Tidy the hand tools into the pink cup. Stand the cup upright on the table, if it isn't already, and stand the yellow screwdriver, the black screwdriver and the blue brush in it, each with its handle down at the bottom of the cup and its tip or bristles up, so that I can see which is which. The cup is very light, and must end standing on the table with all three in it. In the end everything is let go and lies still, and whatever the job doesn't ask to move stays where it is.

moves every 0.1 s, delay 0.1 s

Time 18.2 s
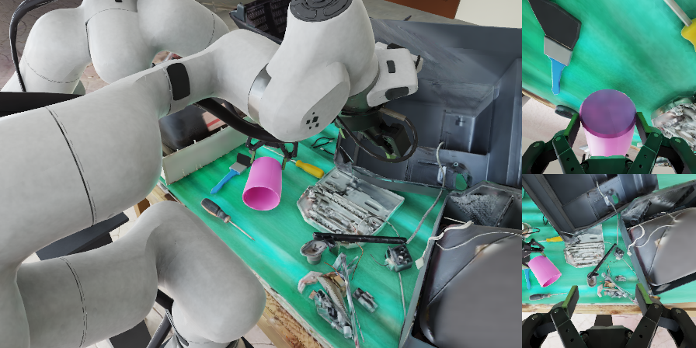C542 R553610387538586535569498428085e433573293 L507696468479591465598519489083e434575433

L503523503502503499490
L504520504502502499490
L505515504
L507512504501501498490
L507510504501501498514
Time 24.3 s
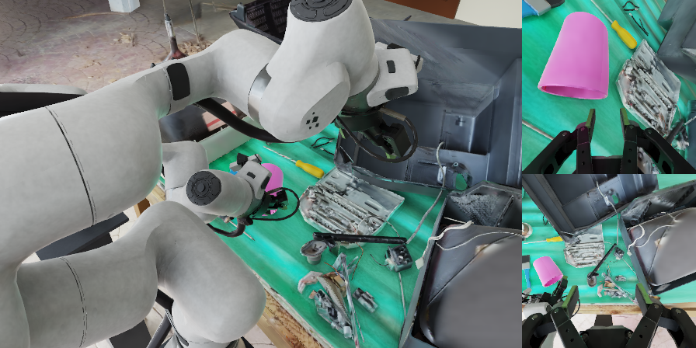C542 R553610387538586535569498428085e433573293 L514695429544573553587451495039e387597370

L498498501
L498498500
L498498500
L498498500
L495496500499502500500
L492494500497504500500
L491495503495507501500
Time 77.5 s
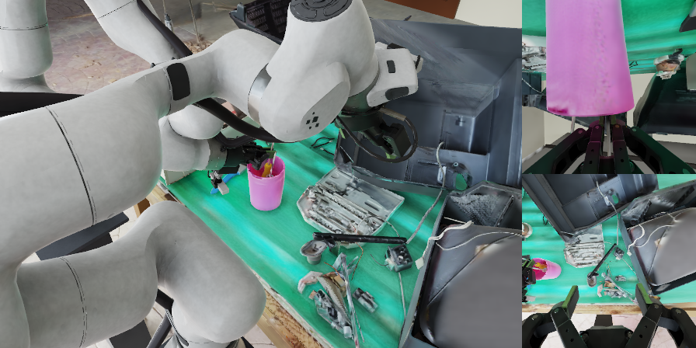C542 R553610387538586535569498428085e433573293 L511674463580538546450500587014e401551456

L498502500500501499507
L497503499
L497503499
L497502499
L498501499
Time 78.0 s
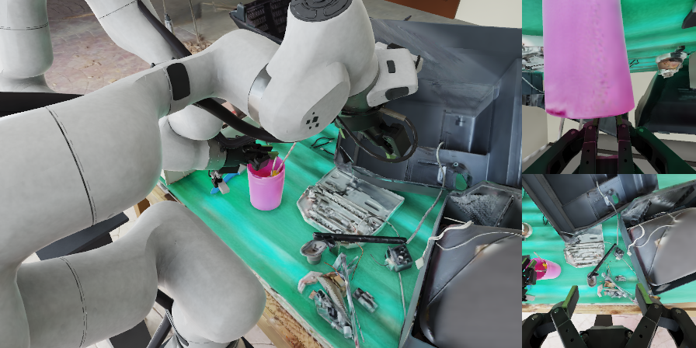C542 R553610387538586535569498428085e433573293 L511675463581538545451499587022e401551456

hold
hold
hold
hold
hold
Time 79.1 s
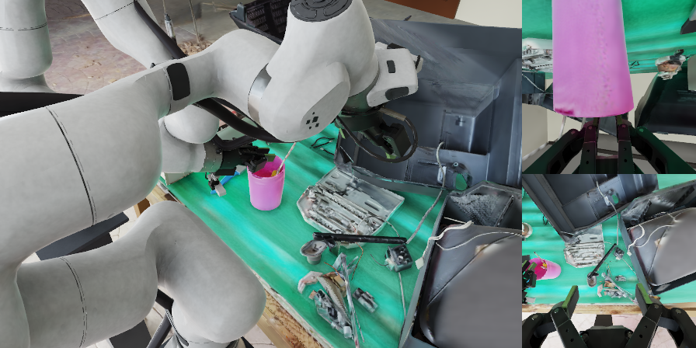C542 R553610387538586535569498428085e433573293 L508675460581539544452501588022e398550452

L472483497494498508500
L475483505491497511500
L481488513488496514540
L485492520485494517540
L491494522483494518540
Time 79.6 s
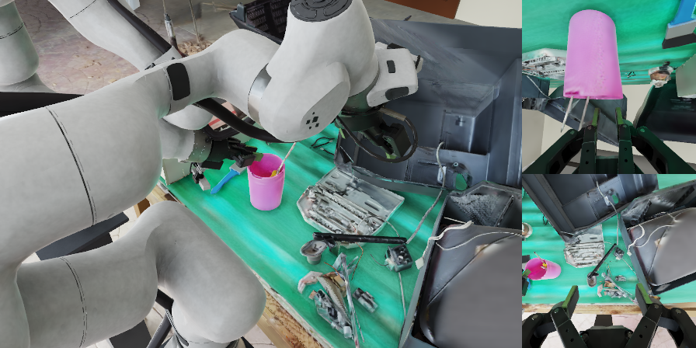C542 R553610387538586535569498428085e433573293 L500673460575552540450505587028e389546440

L495497521482495519531
L497499519482496520522
L498500516483497519513
L502500510486499514500
L504500504488500511500
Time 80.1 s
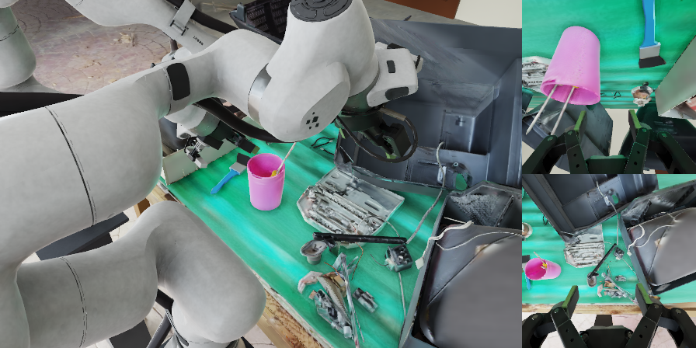C542 R553610387538586535569498428085e433573293 L495673469556575535440508580064e387546440

L505500503488501510500
L505499500490501509500
L500499506489501510500
L498499511487500512500
L496499514484499515500
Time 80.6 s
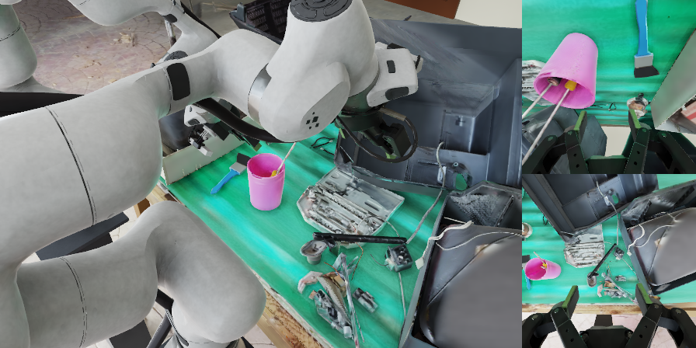C542 R553610387538586535569498428085e433573293 L496673471544585527435509576064e387546443

L494501518483498519500e497499511
L492504520481497523500e504501514
L492512518478497526500
L497518516477497525500
L505527515478497522500
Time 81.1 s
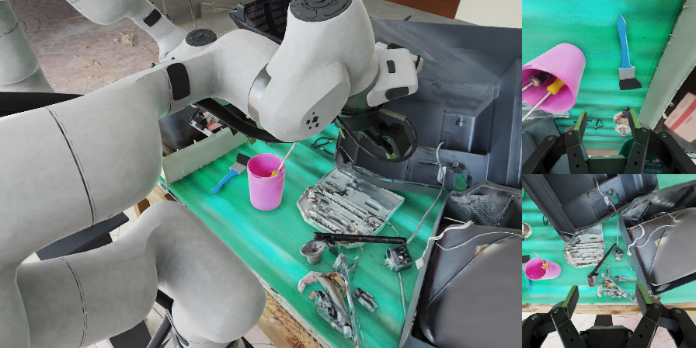C542 R553610387538586535569498428085e433573293 L489675479517598512427505568064e388546447

L511537517481497520500
L513543517484497518500
L515542516486497516500
L516537514488497513500
L516525512491498508500
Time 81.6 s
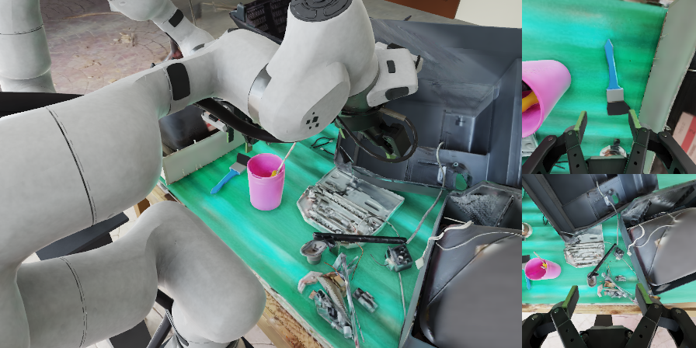C542 R553610387538586535569498428085e433573293 L486689483491599495422496563064e401551458

L516518512493498505500
L514514512494499504500
L512511511494499504500
L512510511495499503500
L512509511495499503500
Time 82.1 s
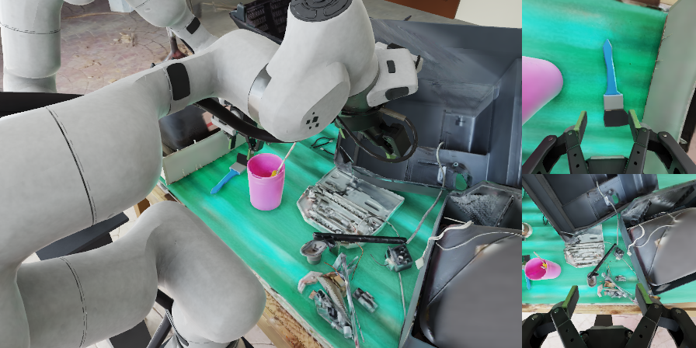C542 R553610387538586535569498428085e433573293 L487696485483598489421493561064e409556464

L511507510496499502500
L511506510496499501500e509512520
L511507510496499501500e508512520
L511507510497499501500
L511504510
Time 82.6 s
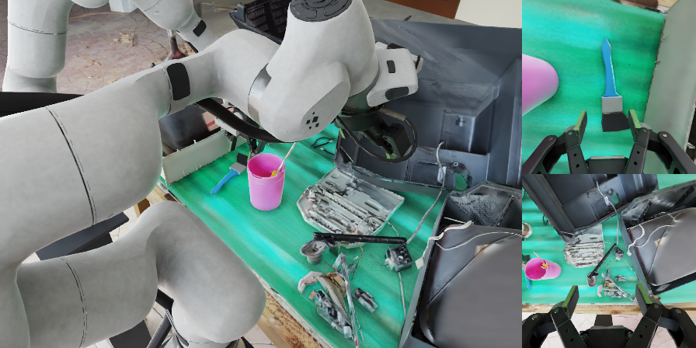C542 R553610387538586535569498428085e433573293 L486699487478596485421491560064e413560468

L512502507
L512499506
L511498505
L511498506
L510498506
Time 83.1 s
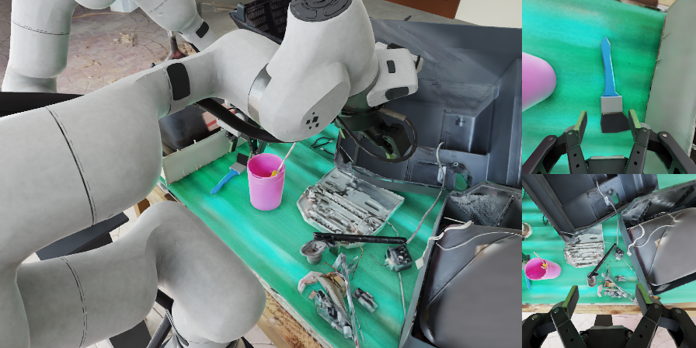C542 R553610387538586535569498428085e433573293 L487700487477596484421491560064e414561470

L509499506
L506500504
L503500502
hold
hold
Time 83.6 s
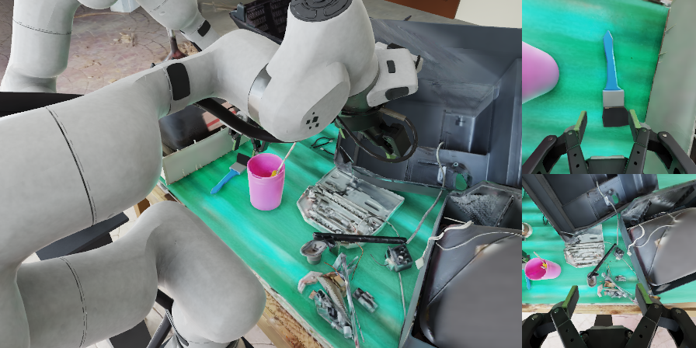C542 R553610387538586535569498428085e433573293 L489700489479596484420492560064e414562472

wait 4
L497504500
L495508499
L491518499
L487527499
L487532500
L488534501
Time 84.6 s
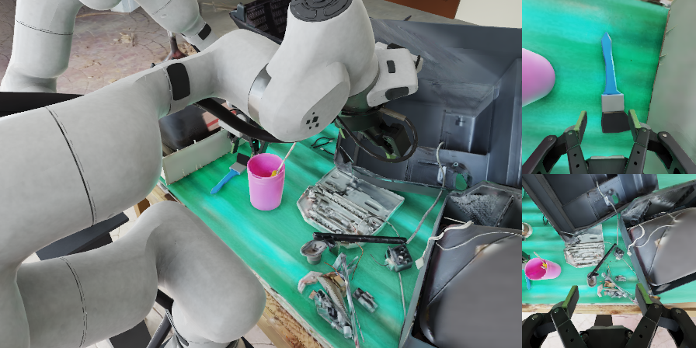C542 R553610387538586535569498428085e433573293 L487703488477596483421492561064e415563473

L492529502
L495524503e504509512
L497517503e501506510
L499512503
L500508501501498498500
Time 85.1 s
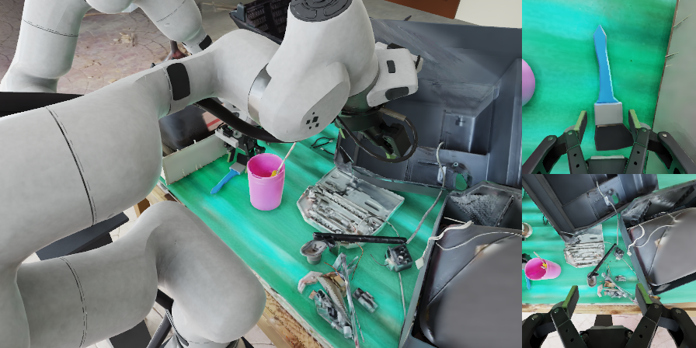C542 R553610387538586535569498428085e433573293 L484712489476596483421491561064e418567476

L501505500
L502504499
L502503499
L502503499501499497460
L501503499500500498460
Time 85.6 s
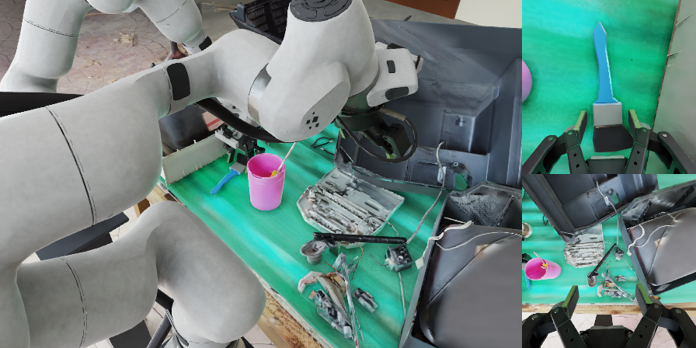C542 R553610387538586535569498428085e433573293 L484713489477596483420491560063e418567477

L499503499500500498460
L498502500500500499460
L495503501500500500460
L495503501500500500460
L495503501500500500460
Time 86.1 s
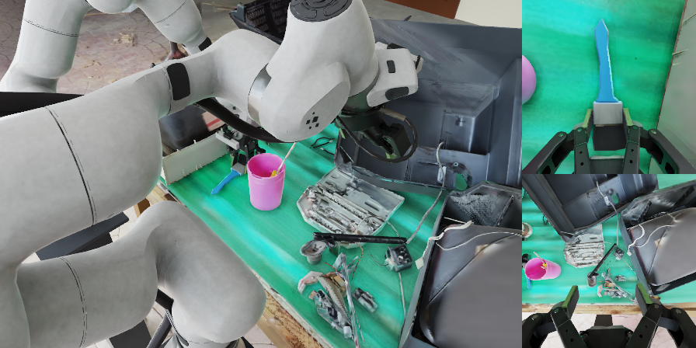C542 R553610387538586535569498428085e433573293 L486713488479596484420493560046e417567477

L495503501
L495503501
L495503501
L495503501
L495498501
L495494501
L496480500503500498490
L497466498505501495490
L499446495510502490490
L500429492515502487490
L498418490519503484490
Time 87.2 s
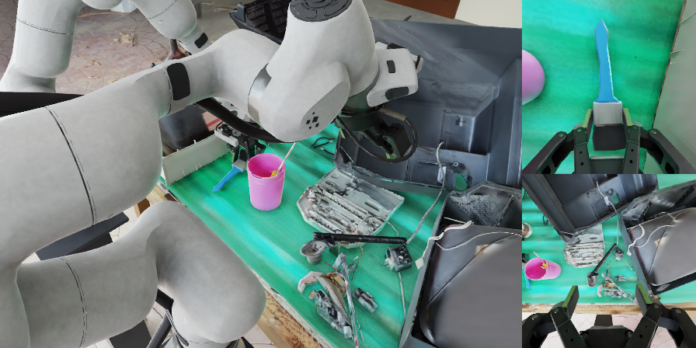C542 R553610387538586535569498428085e433573293 L488705488487599490420495560046e411561471

L495413488521503483490
L493412487522503482490
L493413487523503482490
L493415487523503482490
L494416487523503482490
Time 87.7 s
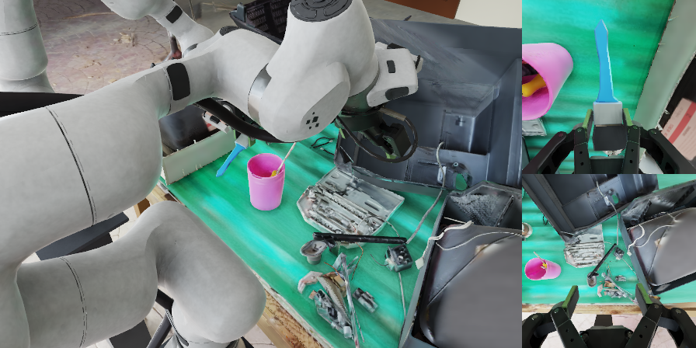C542 R553610387538586535569498428085e433573293 L491676484509598515422498562046e391548450

L495423487523503481490
L496429487523503481490
L497442486523503481490
L498452485523502482490
L499463486523502482490
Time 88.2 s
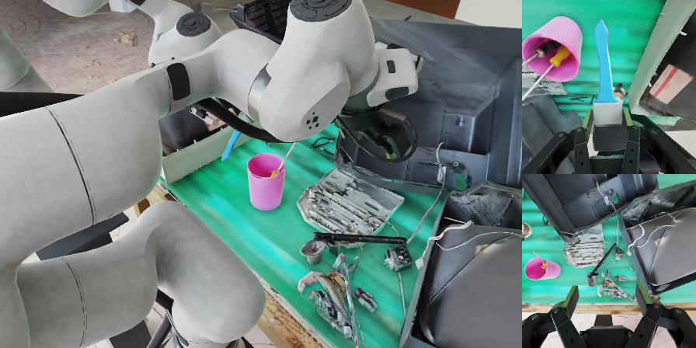C542 R553610387538586535569498428085e433573293 L493653478533586540424498565046e373546430

L501469488523502482490
L502472489524501482490
L503471491524501482490
L504469491526500482490
L504466492527500481490
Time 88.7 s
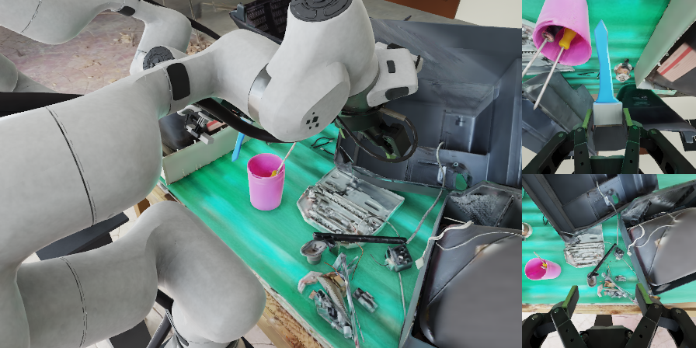C542 R553610387538586535569498428085e433573293 L495648471551565556427498568046e368555406

L505466493527499481490
L505465494526499482490
L504467497523500485490
L505469497519500488490
L505473498513500491490
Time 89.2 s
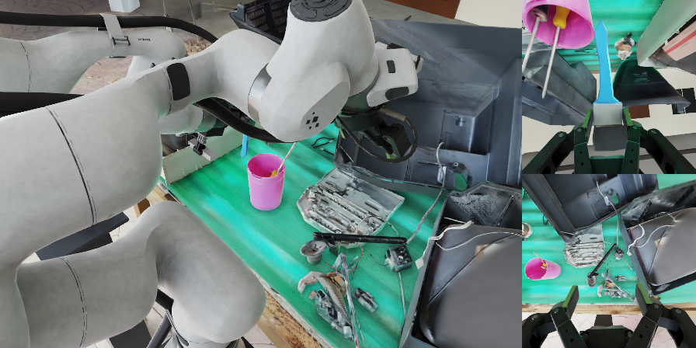C542 R553610387538586535569498428085e433573293 L496644468559543568426494567046e367574382

L506478497508501493490
L507482496504501495490
L507485496503501496490
L507487495502501497490
L508487494502501497490
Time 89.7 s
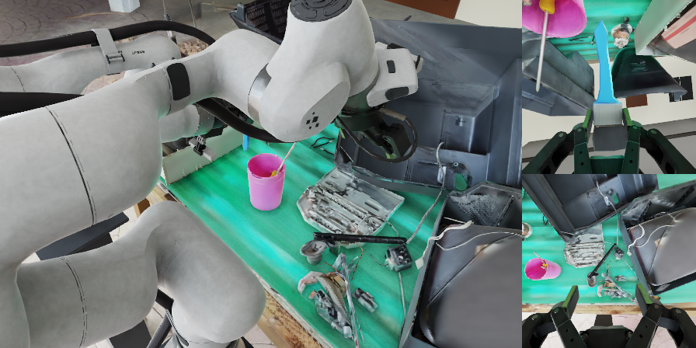C542 R553610387538586535569498428085e433573293 L495641469560535572425493566046e365583375

L507488495501501497490
L507490495
L505493496
L503496498
hold
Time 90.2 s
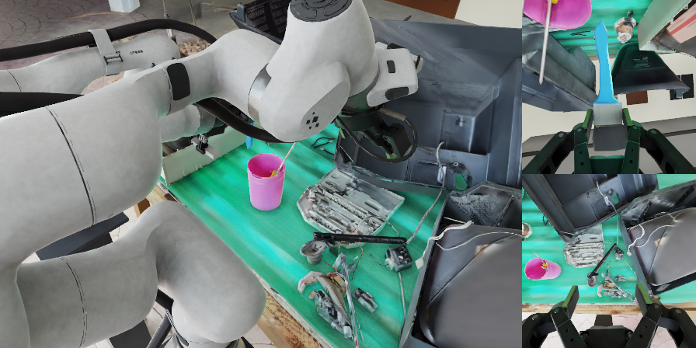C542 R553610387538586535569498428085e433573293 L497638467562533572426494567046e365585374

hold
hold
hold
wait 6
L501501495
L504501488
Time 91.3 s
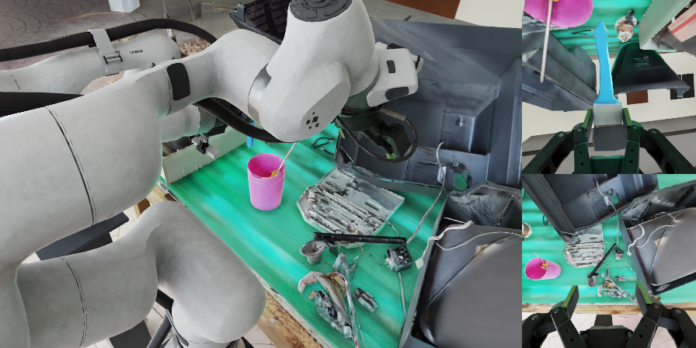C542 R553610387538586535569498428085e433573293 L497637467562532572426494567046e365584374

L509503475
L513505462499499502490
L511505466e490480514
L509514469
L507524476
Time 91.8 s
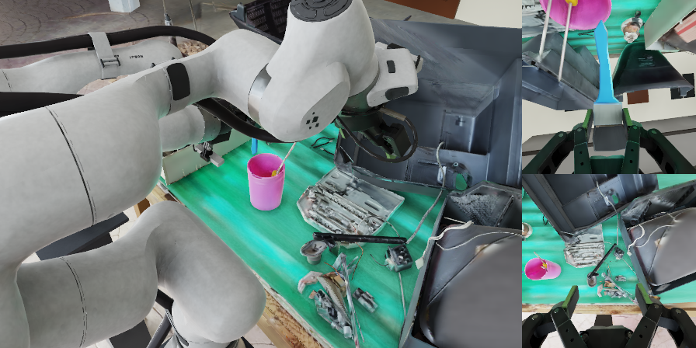C542 R553610387538586535569498428085e433573293 L501638458562533571426494567046e363583376

L505537485
L503544492
L503533498
L504533501501498498490
L505534501501499497490
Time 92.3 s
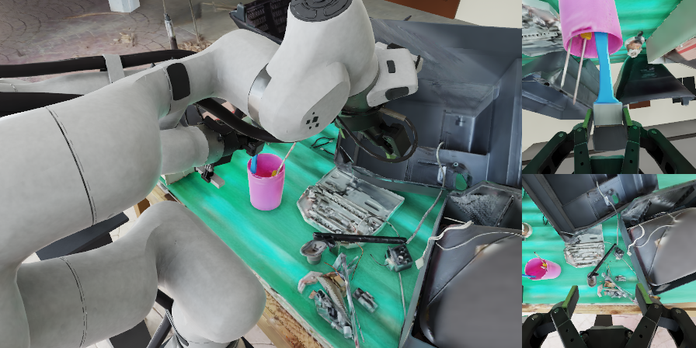C542 R553610387538586535569498428085e433573293 L501652454560537571426491567046e366585374

L505527500501500496490
L505531501501500496490
L505534501501500496490
L504527500501501496490
L505527501502501496490
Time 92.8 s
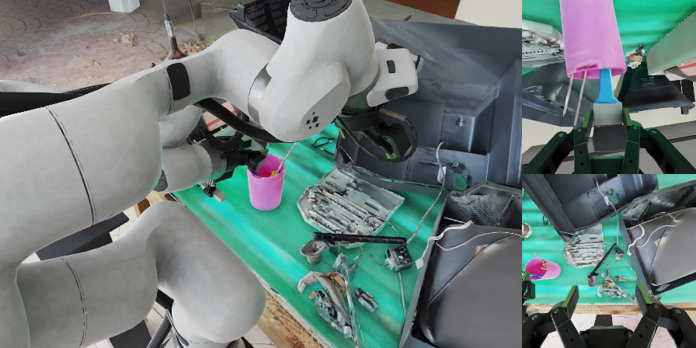C542 R553610387538586535569498428085e433573293 L501665453559537571426491566046e371592370

L505526501502501496490
L505525501501500496490e509532488
L505522501501500496490
L505516501501500496490
L505511500501501497490
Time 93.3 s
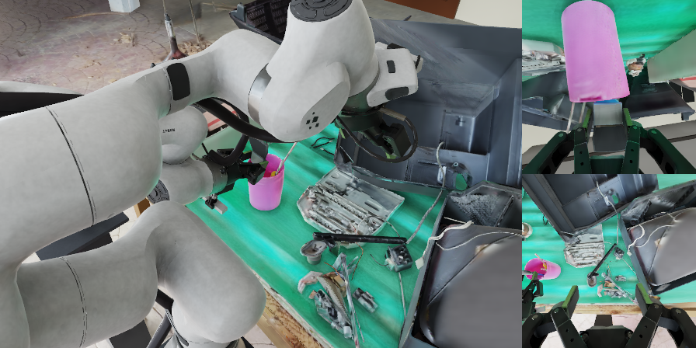C542 R553610387538586535569498428085e433573293 L501673454559536572425491566046e374599367

L505507500500501497490
L504504500
L504502500500501497514
L503502500500500497514
L503502500500500497514
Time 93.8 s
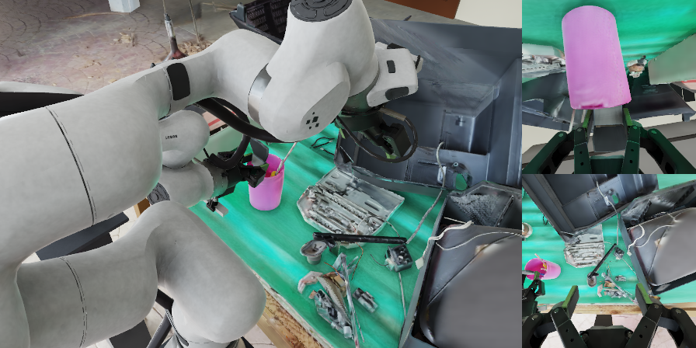C542 R553610387538586535569498428085e433573293 L502675454560535572426491566048e375602366

L503502500500500497509
L503502500
L502502500
hold
hold
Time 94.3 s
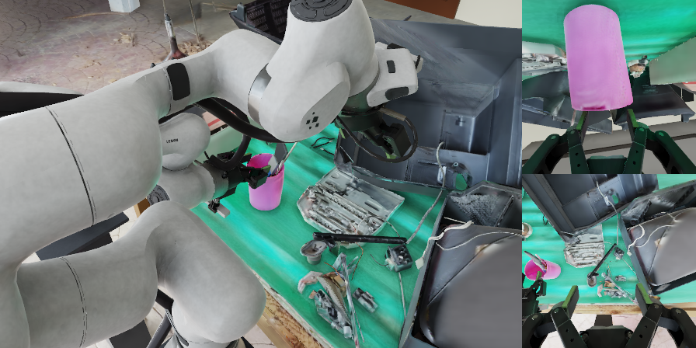C542 R553610387538586535569498428085e433573293 L502676454561534572425493566059e375604366

hold
hold
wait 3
L497498497
L495497495
L489494488
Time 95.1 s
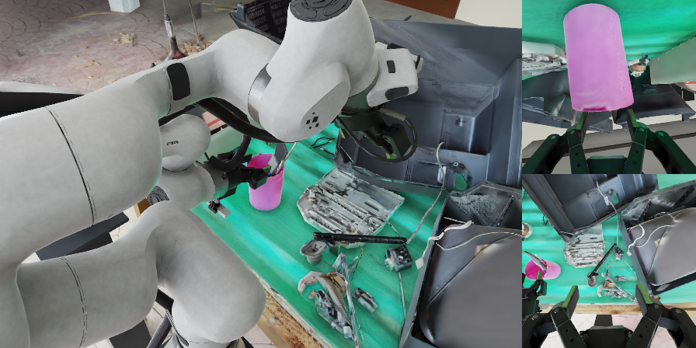C542 R553610387538586535569498428085e433573293 L503676454561533572425493566059e374605366

L483490481
L474482473
L465475468
L461465470
L460459474499498504500
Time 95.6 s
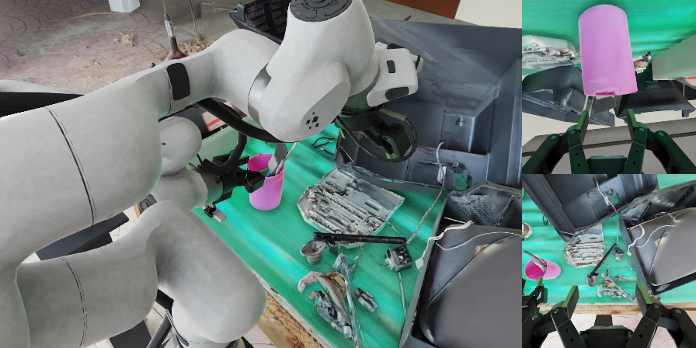C542 R553610387538586535569498428085e433573293 L499669444564530571427496568059e364598369

L465457485498498505526
L471459494498497507526
L477471503498497507524e478450536
L482482507499497507514
L485495508499498507505
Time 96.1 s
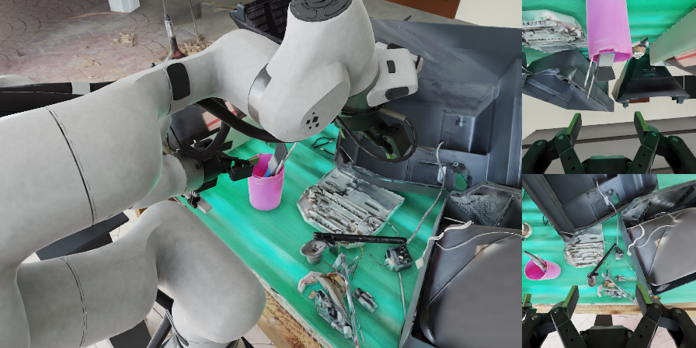C542 R553610387538586535569498428085e433573293 L493651438564531570427497568085e350585377

L487502507500498506500
L488505506501498506500
L489504505502498505500
L489504505502498505500
L489504505501498504500
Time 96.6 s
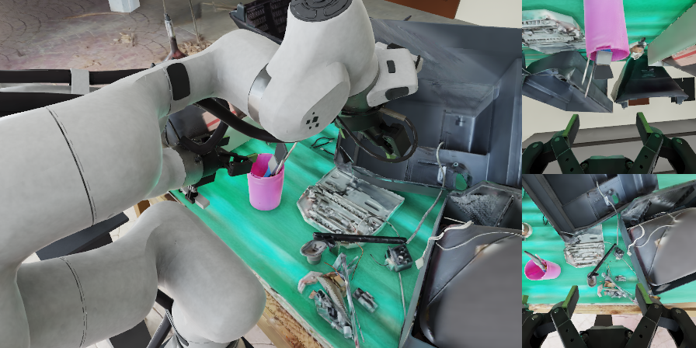C542 R553610387538586535569498428085e433573293 L493650439563532571426496567085e350580380

L491504503501499504500
L493503502
L496501502
hold
hold
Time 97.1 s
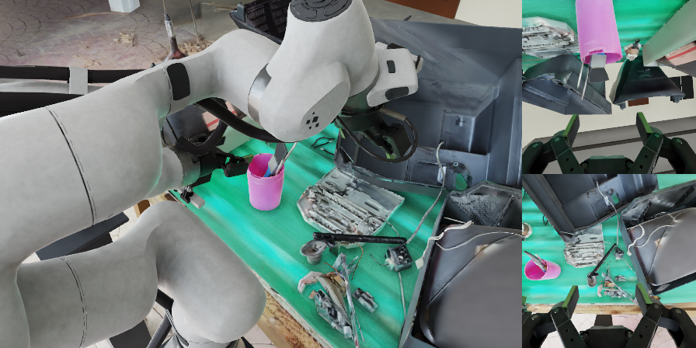C542 R553610387538586535569498428085e433573293 L490652439561534572426493567085e349579382

hold
hold
hold
hold
hold
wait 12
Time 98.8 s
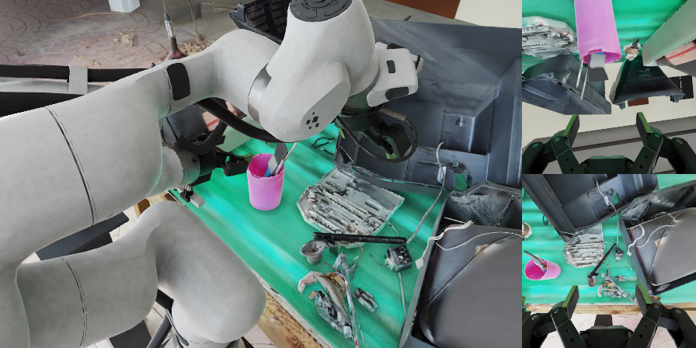C542 R553610387538586535569498428085e433573293 L490651440561534572426492567085e349578382

hold
hold
hold
hold
hold
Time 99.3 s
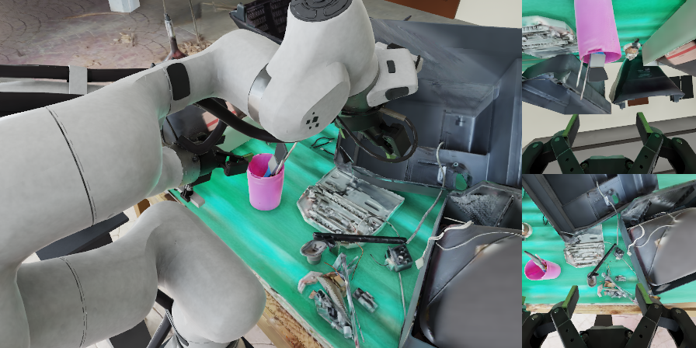C542 R553610387538586535569498428085e433573293 L490651440561534572426492567085e349579382

done
